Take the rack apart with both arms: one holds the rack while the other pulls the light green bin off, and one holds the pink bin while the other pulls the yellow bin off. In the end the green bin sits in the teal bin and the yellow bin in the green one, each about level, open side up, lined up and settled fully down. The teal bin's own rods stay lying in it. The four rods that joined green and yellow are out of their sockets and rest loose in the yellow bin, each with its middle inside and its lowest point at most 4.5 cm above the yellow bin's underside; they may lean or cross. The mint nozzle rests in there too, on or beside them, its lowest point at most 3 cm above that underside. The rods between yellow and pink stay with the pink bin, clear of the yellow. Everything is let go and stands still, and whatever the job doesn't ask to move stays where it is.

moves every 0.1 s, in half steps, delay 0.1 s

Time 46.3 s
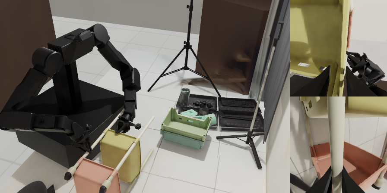C534 R430778524550585481577447465014e333718521 L463776556460519410492402483026e485741672

R490508492 L485496476497496507500
R490508492 L487504482
R490508492 L491504485
R490508492 L491504485
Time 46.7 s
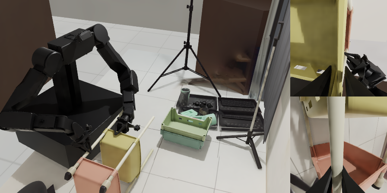C534 R430778524550585481577447465014e333718521 L461775553460518410493402484024e481744670

R490508492 L492500486e479516492
R490508492 L495500491e481516495
R490508492 L494500494
R490508492 L492504498
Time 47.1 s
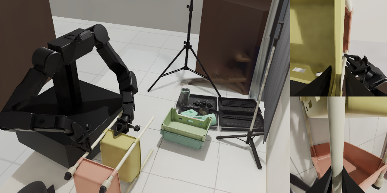C534 R430778524550585481577447465014e333718521 L461775552460518410493402484024e480745669

R490508492 L493504497498500501476
R490508492 L493504497498500501476
R490508492 L493504497501500502490
R490508492 L494502499
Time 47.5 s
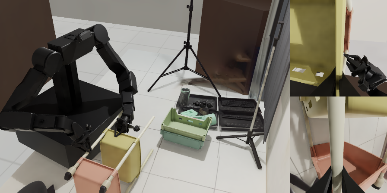C534 R430778524550585481577447465014e333718521 L461775552460517410493402484002e479745669

R490508492 L494502499
R490508492 L493502500
R491508494 L494502499
R491508494 L494502499
R491508494 L494502499
R491508494 L496502500
R491508494 L494502499
R490508495 L496502500
R491508494 L496502500
R491508494
R491508494
R492506495 L503500512
R495504496 L508498525
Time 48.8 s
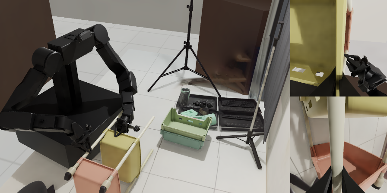C534 R430778524550585481577447465014e333718521 L461775551460517410493402484002e479745669

R495504496 L514500534497500499499
R496504493 L517500539
R496504490 L521502539497500499499e495506538
R496504486 L525502536e494506536
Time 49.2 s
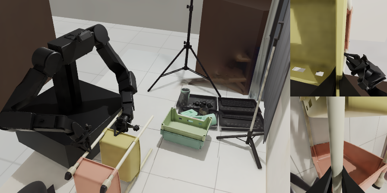C534 R429778524549585482578447466014e333718521 L461775555459515410495401486002e478746672

R496504486 L521502530499500498499
R496504486 L520502528
R496506486 L521502530501504497499
R496506486 L522502531
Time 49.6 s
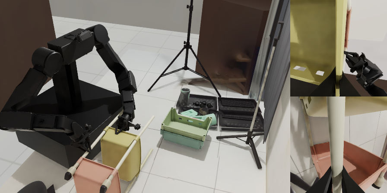C534 R429778524549585482578447465014e333718521 L462775557459515410495401486002e477747675

R496506486 L520504528
R494506487 L516504518504504495499
R495504489 L512502511507506496499e504498507
R495504489 L515500509506508494499e507498503
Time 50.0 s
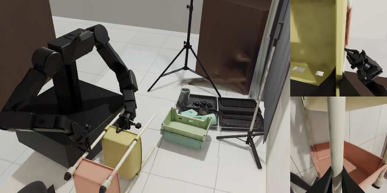C534 R429778524549585481577447465014e333718521 L462775560454517413493402484002e478746677

R495504489 L517498504502504496499
R495504489 L514500503502498496499
R495504489 L515500502504490495499
R495504489 L514500503502488496499
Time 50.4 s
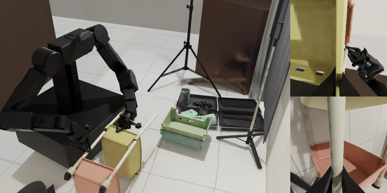C534 R429778524549585481577447465014e333718521 L462775560454519413492402482002e478746677

R495504489 L509500506499490498499
R495504489 L510502508
R495504489 L511502510
R495504489 L512502509
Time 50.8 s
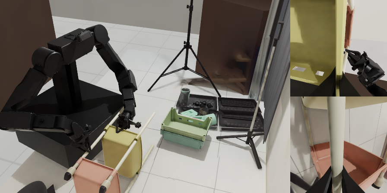C534 R429778524549585481577447465014e333718521 L462775560459520411493402482002e477747678

R495504489 L512502509
R495504489 L513502506
R495504489 L510502505
R495504489 L508502502
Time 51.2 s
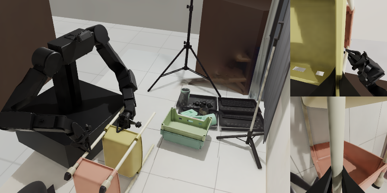C534 R429778524549585481577447465014e333718521 L463775560459520411493402481002e477747678

R495504489 L507502503
R495504489 L504502500
R495504489 L504502500
R495504489
R495504489
R495504489 L511498521
R495504489 L523496545496500500499
